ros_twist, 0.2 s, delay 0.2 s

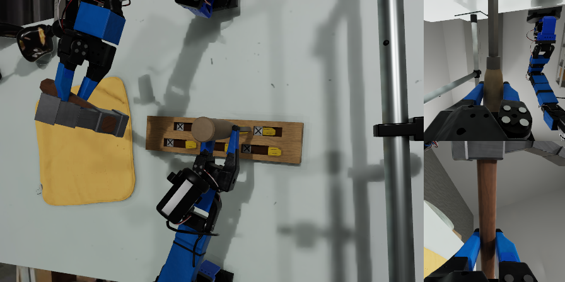R 90 -69 356, 33 94 1, 29 -11 95, 16. L -94 -25 212, -29 -96 -5, 96 -29 1, 29. Camera -273 -21 699, 38 2 -93, -92 -3 -38

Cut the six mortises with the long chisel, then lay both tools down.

right_twist: {linear: {x: 0.000, y: 0.000, z: 0.000}, angular: {x: 0.00, y: 0.00, z: 0.00}}
right_gripper: {position: 0.000}
left_twist: {linear: {x: -0.024, y: 0.000, z: -0.017}, angular: {x: 0.01, y: 0.00, z: -0.06}}
left_gripper: {position: 0.000}
